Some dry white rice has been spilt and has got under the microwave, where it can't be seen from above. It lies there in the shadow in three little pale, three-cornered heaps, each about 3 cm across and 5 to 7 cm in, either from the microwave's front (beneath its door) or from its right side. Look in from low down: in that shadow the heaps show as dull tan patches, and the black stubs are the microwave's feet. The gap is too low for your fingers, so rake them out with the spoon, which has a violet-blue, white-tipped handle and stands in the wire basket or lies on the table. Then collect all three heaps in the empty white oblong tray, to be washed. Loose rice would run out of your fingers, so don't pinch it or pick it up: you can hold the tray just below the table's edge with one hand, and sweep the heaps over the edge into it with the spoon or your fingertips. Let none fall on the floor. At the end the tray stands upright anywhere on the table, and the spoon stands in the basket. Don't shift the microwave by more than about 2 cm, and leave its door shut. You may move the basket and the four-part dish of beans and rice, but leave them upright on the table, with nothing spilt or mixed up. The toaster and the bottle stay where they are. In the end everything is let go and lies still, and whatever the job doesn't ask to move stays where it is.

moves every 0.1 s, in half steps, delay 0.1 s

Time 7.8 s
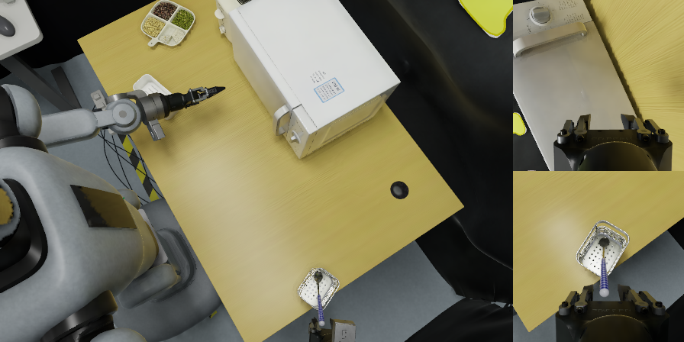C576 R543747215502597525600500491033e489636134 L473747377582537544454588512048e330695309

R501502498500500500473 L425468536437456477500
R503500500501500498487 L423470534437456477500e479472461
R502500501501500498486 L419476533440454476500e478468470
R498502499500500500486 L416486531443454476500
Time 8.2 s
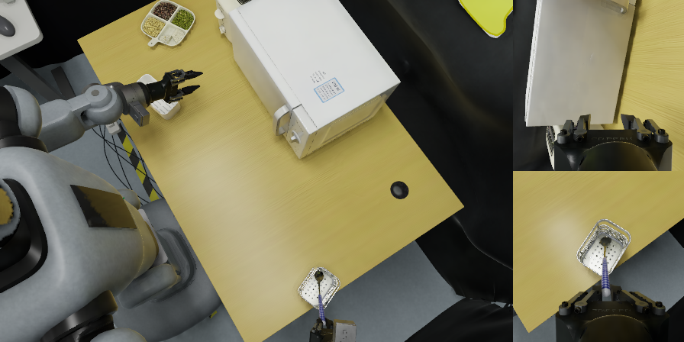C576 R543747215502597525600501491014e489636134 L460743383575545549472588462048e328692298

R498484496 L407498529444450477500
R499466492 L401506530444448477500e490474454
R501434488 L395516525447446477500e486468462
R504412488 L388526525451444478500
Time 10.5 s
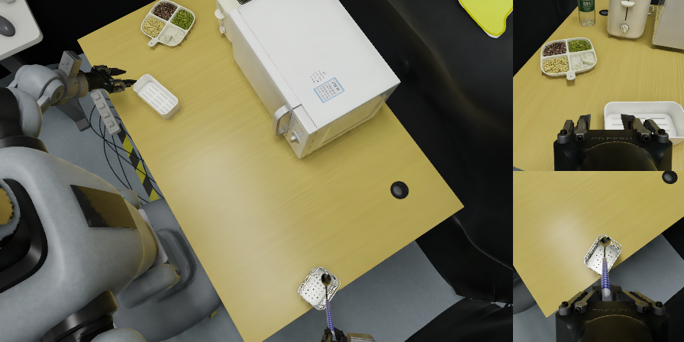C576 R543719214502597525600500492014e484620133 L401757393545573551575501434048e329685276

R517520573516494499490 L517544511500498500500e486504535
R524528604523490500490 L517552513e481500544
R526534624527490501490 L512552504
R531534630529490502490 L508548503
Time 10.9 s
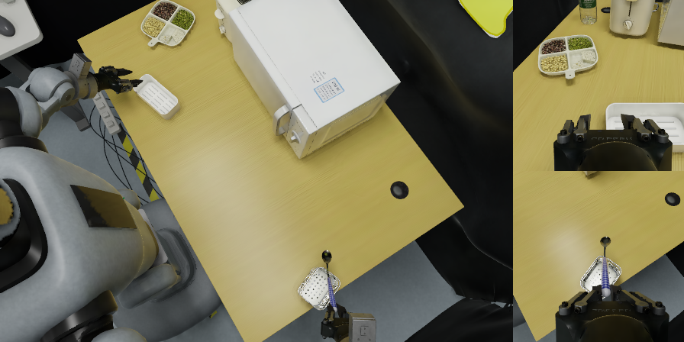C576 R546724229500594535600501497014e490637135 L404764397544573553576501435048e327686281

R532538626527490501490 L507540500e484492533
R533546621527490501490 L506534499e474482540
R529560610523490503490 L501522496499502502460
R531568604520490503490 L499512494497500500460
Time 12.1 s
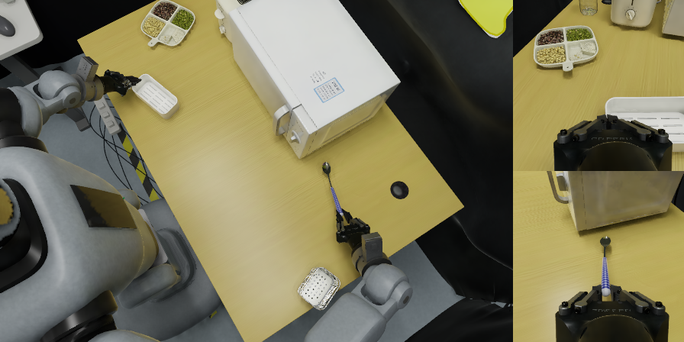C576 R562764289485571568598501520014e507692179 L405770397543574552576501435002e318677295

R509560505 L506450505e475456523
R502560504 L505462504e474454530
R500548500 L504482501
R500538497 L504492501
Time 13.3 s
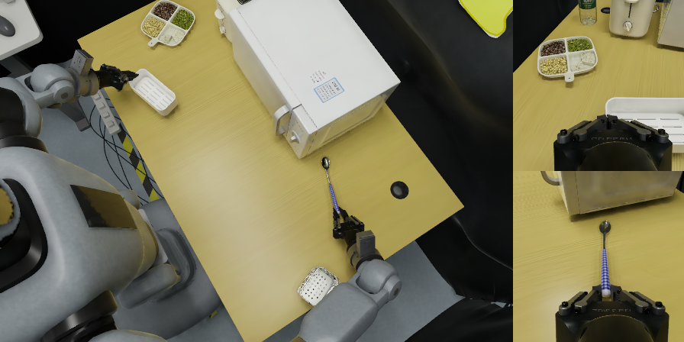C576 R563779292486570570598500519014e506697188 L405762398544574552576501435002e313668301

R498508496
R498508496
R498508496
R498508496
R498508496
R498508496
R498508496
R497502508 L501500486500502500499
R494496521 L503500470500504500499
R489496547 L505500438500510500499
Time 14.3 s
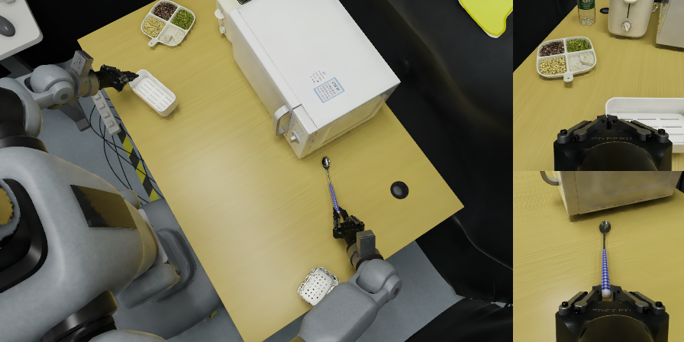C576 R563779292486571569598501519014e506697189 L406762396544573552575501434002e312666300

R486498567 L508498418498514499499
R483498578 L508500405498514499499
R486498575 L508498405500514500499
R487498573 L506500404498514499499e489442481
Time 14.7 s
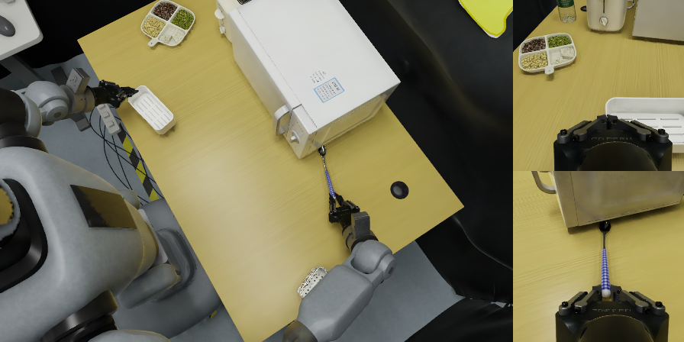C576 R560779305486571569598501519014e507698196 L407761380549573548569502427002e310658295

R487498573500502500490 L505498408498512499499e489440491
R487498573 L498502410499512502499
R487498573 L497502412499512502499
R487498573 L488504417497510500499
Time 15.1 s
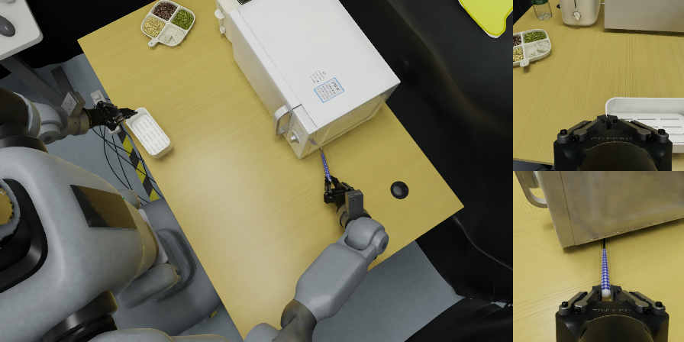C576 R558779319486571569598501518014e507700206 L407761362553573543562502421002e308647292

R488498571500502500490e493506558 L485506421498508499499
R491498554500512500490e481516531 L480510424500506500499e497456498
R492498540502522501490 L476512423499504502499e496458505
R490498523502528501490 L472514425499506502499
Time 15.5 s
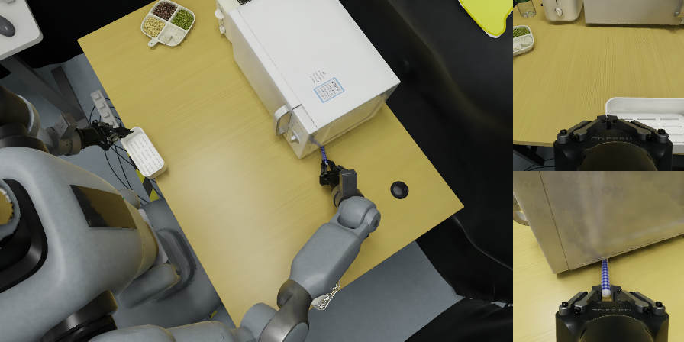C576 R556779331491571570599500513014e505702214 L405762347556573540557501418002e308639288

R491498518502532501490 L470514427497506500499
R489498514502532501490 L474514442
R491498511502532501490 L479512456499502502499e497482518
R495498506502534501490 L489506479e494490531
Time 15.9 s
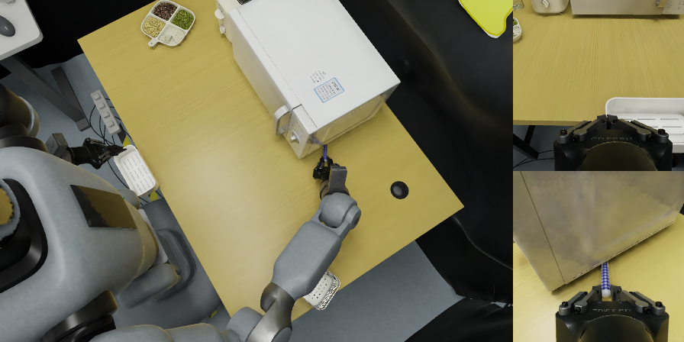C576 R557779333507571570599500489014e497708211 L401764334557573538555501416002e308633288

R498498503502536501490 L493506490
R504498498502536501490e456524499
R508498493502536501490e459520501
R511498489500536500490 Le496498522
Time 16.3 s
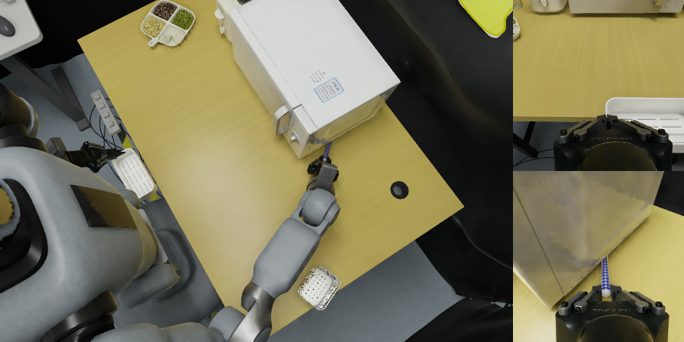C576 R558779333525571566593500464014e486714212 L400764332557573537554501416002e308632291

R507498490500538503490 Le496498525
R509498489502540504490
R510498487502540501490e462512516
R511498483502538501490e467510517
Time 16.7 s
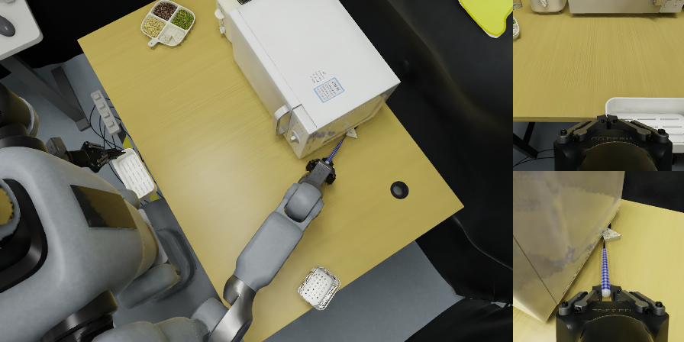C576 R560779331540571558582500443014e477718215 L400764332557573537554501416002e307632294

R509498485500536500490
R507498485502538501490
R505498484502538501490 Le498498516
R509500479502538501490e490500520 Le498498516
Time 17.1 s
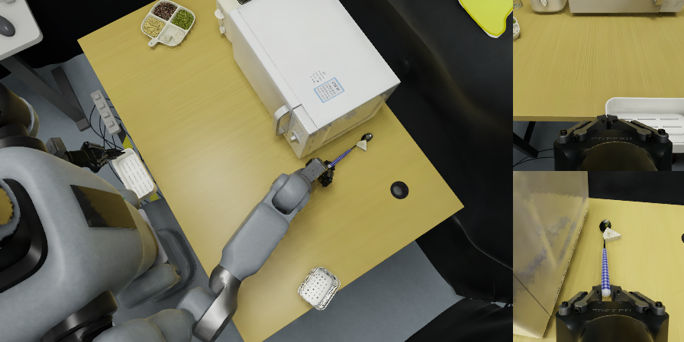C576 R563779326556571542560500420014e468720221 L400764332557573537554501416002e307632294

R509498479502538501490e515496507
R509498482500528500490
R508500486498522499490
R504500495500512500490e513496503
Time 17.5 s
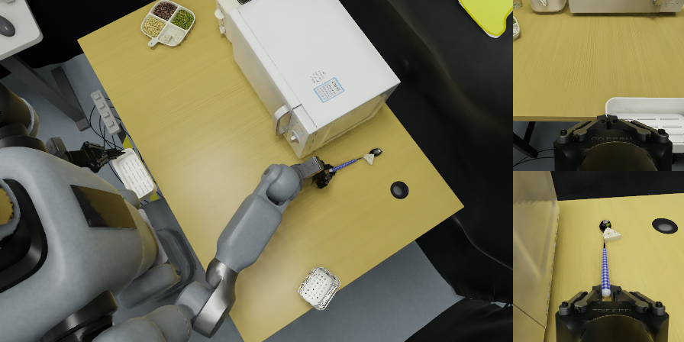C576 R565779321565571528539501408014e467720224 L400764332557573537554501416002e307632295

hold
hold
hold
hold
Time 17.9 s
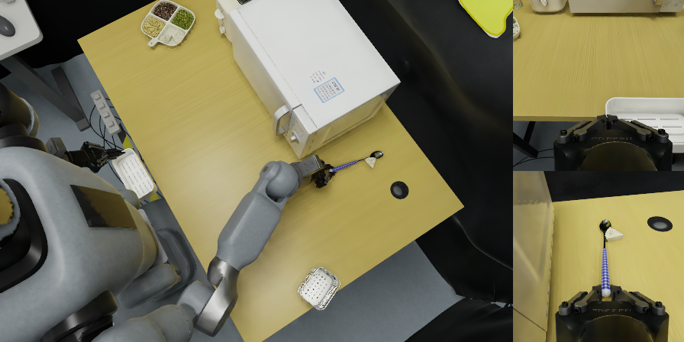C576 R565779322565571526536501407014e469719224 L400764332557573537554501416002e307632296

hold
R498490503 L499512494498502499499
R493482510 L497526490
R505462504501488498490e538494464 L500542487497502500499
R519446495501478498490e564488436 L505548484
R565452464495454491490 L509554482
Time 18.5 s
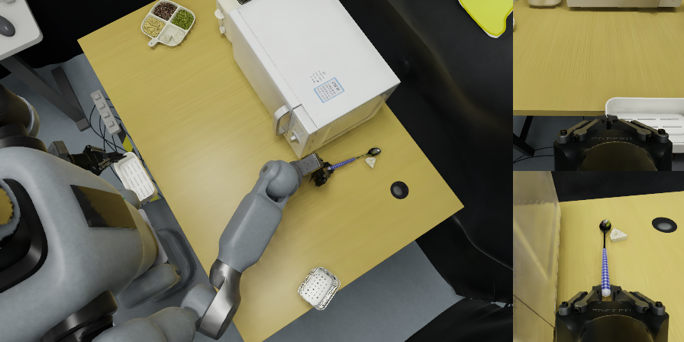C576 R564776322563572529541501409014e474718220 L400770330558573536553500415002e307637296

R583472461496434489490 L510556480
R601492434491430485490 L510556480
R602496432488430486490 L513554480
R596498438490428487490e629378438 L511542489e507544508
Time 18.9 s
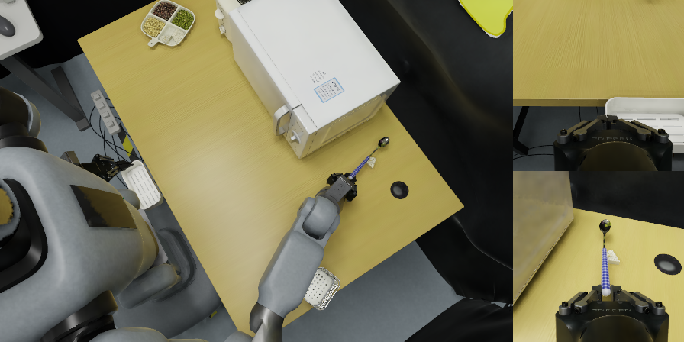C576 R578771315548569554577496437014e497706198 L402780326558573535553499415002e308647294

R601498434490430487490e610386481 L510530497e504532518
R603506428487434487490 L506514502
R597508436489438489490 L504504501
R569524457492464494490
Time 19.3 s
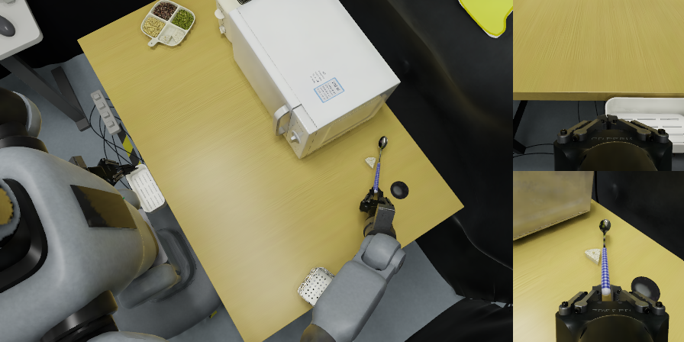C576 R593770306524569568597487479014e516687194 L404785326558574536553499415002e309653295

R542540475495488496490
R496546495497494500490
R480536500 Le499502514
R460518502499496502490 Le498502516
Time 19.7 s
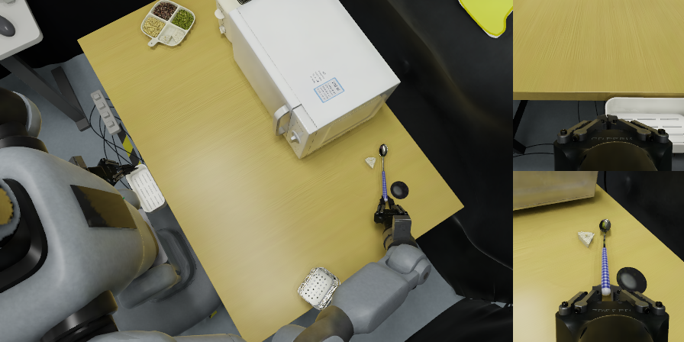C576 R601777300514571569599483497014e521683207 L403785326557574536553499415002e309653296

R441510505500492503490
R427502507501484506490
R417500509501480506490
R414500507500482507490e483516459
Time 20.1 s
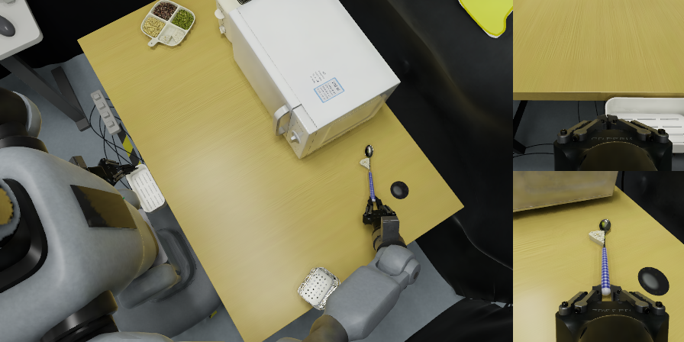C576 R591778301508571570599486503014e519685201 L404786326557574535553500415002e309653297

R409502501500486510490e479518456
R410498502503492510490
R410498499501496508490
R410498499500498510490
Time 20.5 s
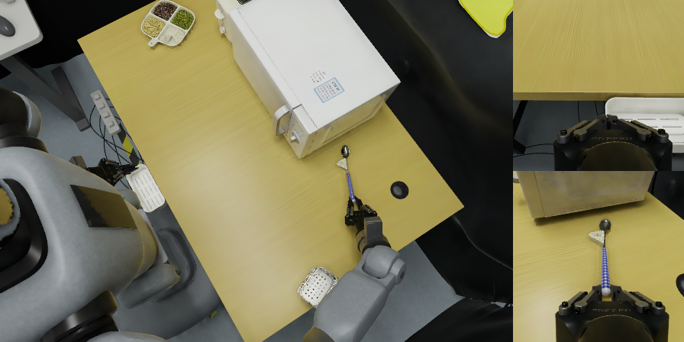C576 R574779300499572570599491510014e516687192 L404785326557574535553499415002e309653297

R407498499501498511490
R410498499501500508490
R408500498501500508490
R406498498502500507490e463518456
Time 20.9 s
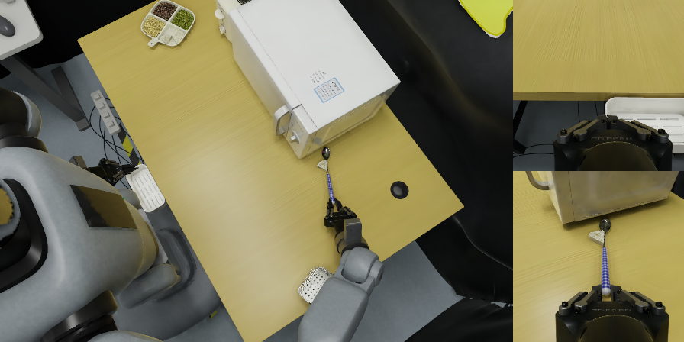C576 R558779299495571570600498510014e511689182 L404785326557574535553499415002e309653297

R408498498501500506490e460518457
R408498498500502503490
R408498498
R404498497502502501490
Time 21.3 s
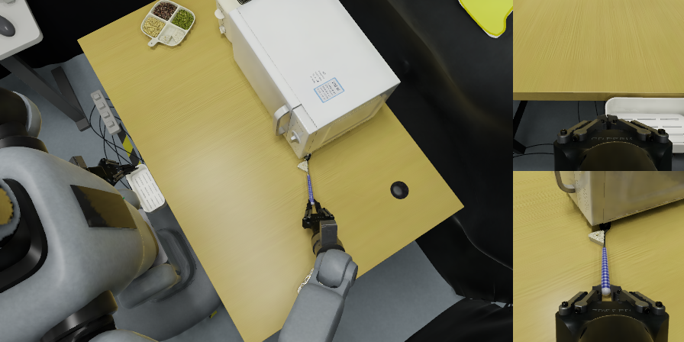C576 R544779298495571570600500508014e505691174 L404785326557574535553499415002e309653297

R406498498500504503490
R404498500
R406498498500502503490
R406498498e458514473
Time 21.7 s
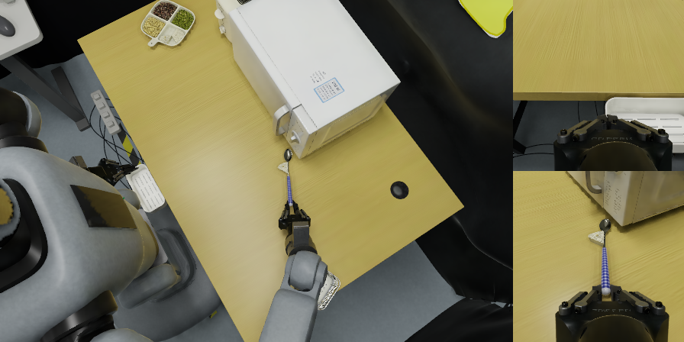C576 R526779297497571570600500504014e498692167 L404785326558574535553499415002e309653297

R406498498501500506490e458514476
R407496499501500508490
R407496499500498510490
R408496498500498510490
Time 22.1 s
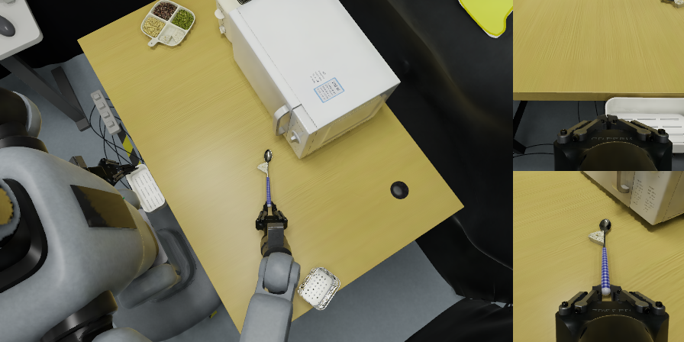C576 R509779296495571570600504504014e491694162 L404785326558574535553499415002e309653297

R408496498500498510490
R407498496500498510490
R407498496501498511490
R412498496500496513490
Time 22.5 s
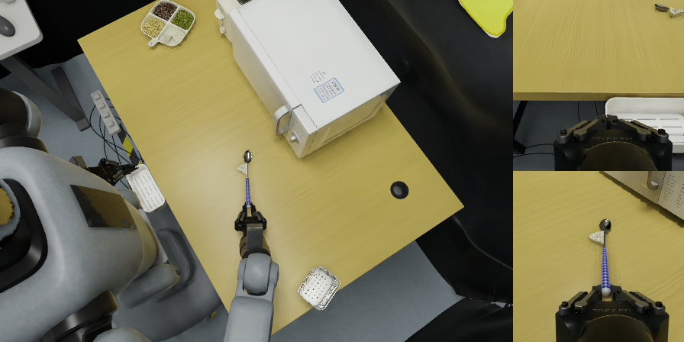C576 R492779295490571570599510504014e487694159 L404785326558574535553499415002e309653297

R417496497499494512490
R450496499501496506490
R476496502
R496498502
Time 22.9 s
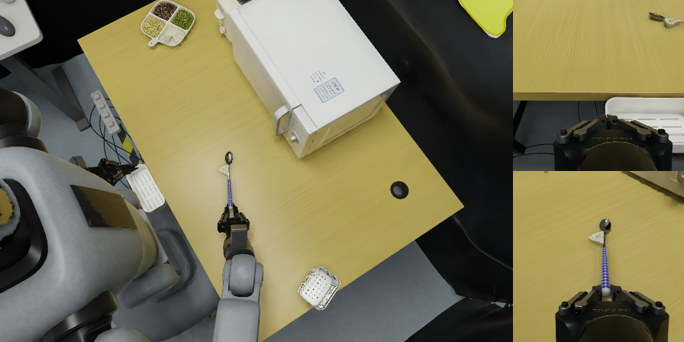C576 R480779295484570569599516506014e484695158 L404785326558574535553499415002e309653297

hold
R496498502
R496498502
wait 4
R483500499498498503490 L502500501
R468500498496496505490 L503500502
R444500495497492508490
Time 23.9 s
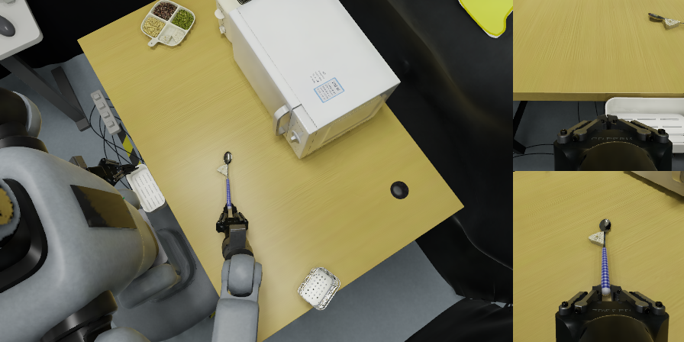C576 R478778295483571569598516507014e484695158 L404785326558574535553499415002e309653297

R428500492497490510490
R422500490496486512490
R425498490497484513490
R436498491497478513490
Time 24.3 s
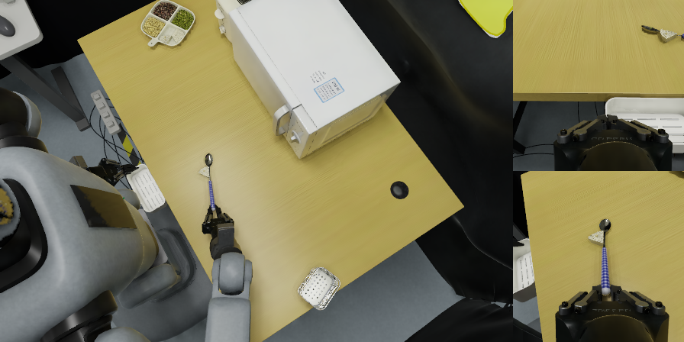C576 R464778293473571566596524514014e484696159 L404786326558574535553499415002e309654297

R443500492496472512490
R453502492495468509490
R455502490497464508490e548500542
R458504486496468505490e545498540
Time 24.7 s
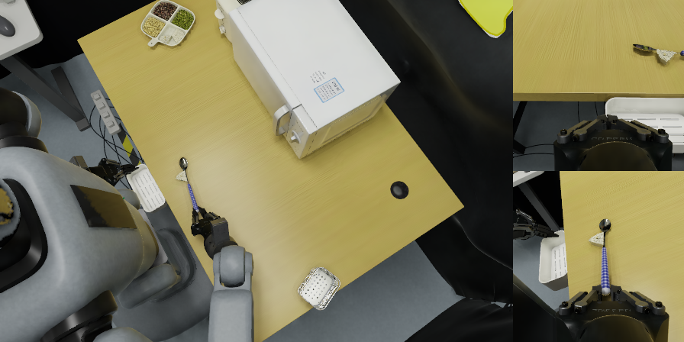C576 R452778291454569556589532533014e488697163 L404786326557574535553499415002e309654297

R461502485498472503490
R464502485499482502490
R471502485500488500490
R471500482499492502490
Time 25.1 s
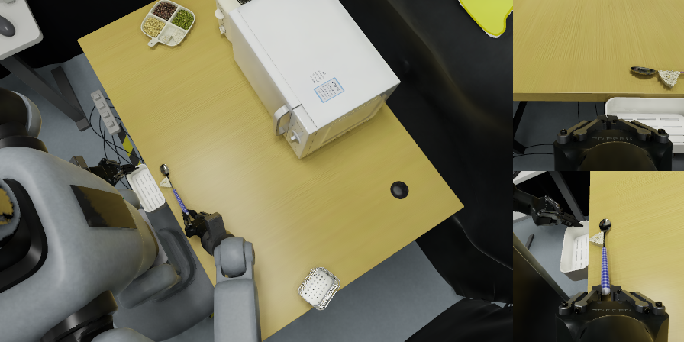C576 R444778288444568547581534547014e494697169 L404786326557574535553499415002e309654297

R471498482499492502490
R472498484500492500490
R472498481500494500490
R489476489
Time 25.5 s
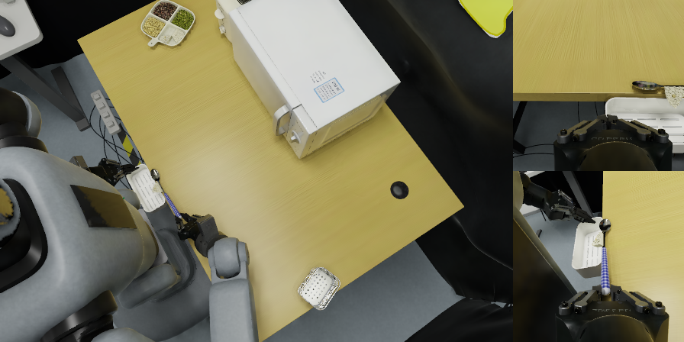C576 R438778285441568544579534551014e494696168 L404786326557574535553499415002e309654297

R505456494e519478489
R557460511502518494490e511470473
R601480520504534485490
R621492517503544482490
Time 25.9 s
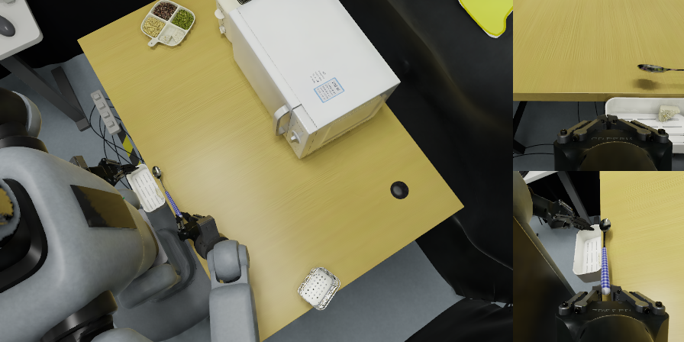C576 R444772286447569549583532546014e495693165 L404786326557574535553499415002e309654297

R622492518505544484490
R619494519505546484490
R620498521505550484490
R607500522502554484490
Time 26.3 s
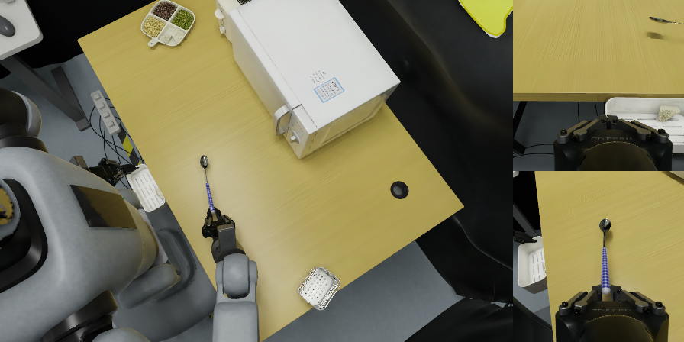C576 R470771291475572565597519516014e490690157 L404786326557574535553499415002e309654297

R603504521499558484490
R589504525498560486490
R586508526498564486490
R569510525499556489490
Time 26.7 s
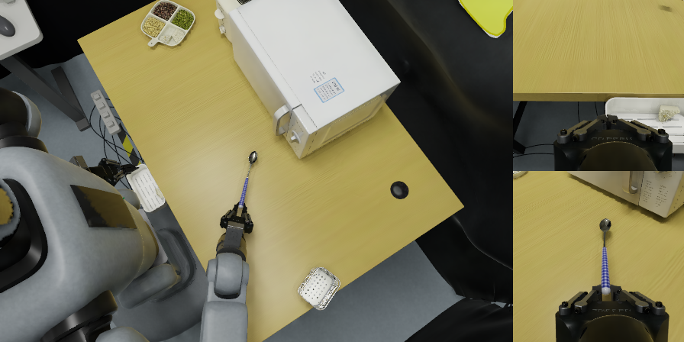C576 R492772295514573567596506474014e480696157 L404786326557574535553499415002e309654297

R557518521499548492490
R535524514499526494490e488530536
R509530512500508500490e520508520
R508530503
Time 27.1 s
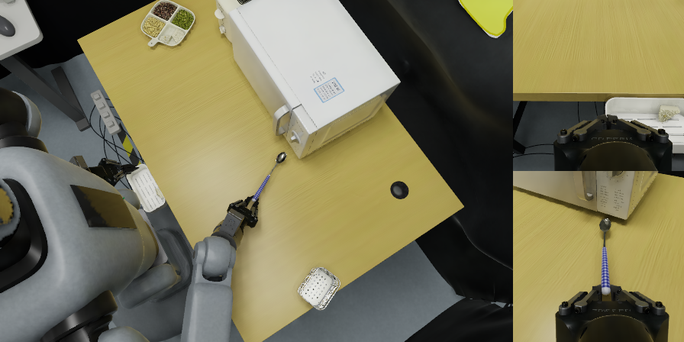C576 R501775299535572560586501449014e470706164 L404786326557574535553499415002e309654297

R506528505
R502516504
R502506501e510498503
Re512496501
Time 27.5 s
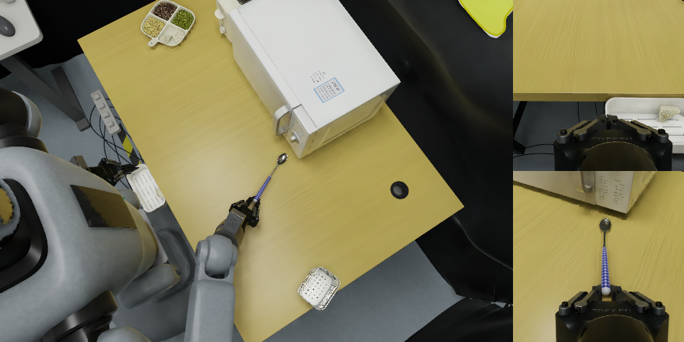C576 R502779300535572560586501449014e472706166 L404786326557574535553499415002e309654297

hold
hold
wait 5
R507500513
R516500528
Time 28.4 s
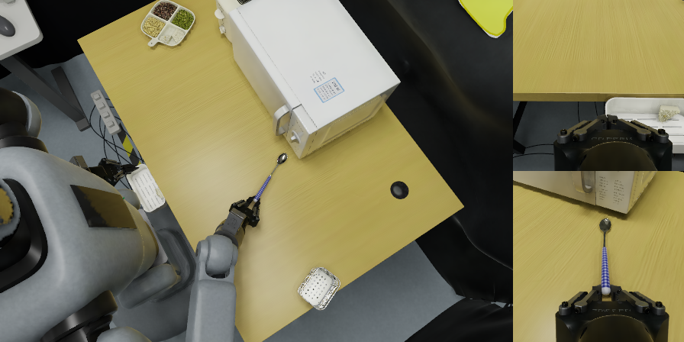C576 R502779300535572560586501449014e474706166 L404786326557574535553499415002e309654297

R525500542
R532500550e533512546
R537500554e541510552
R537500554
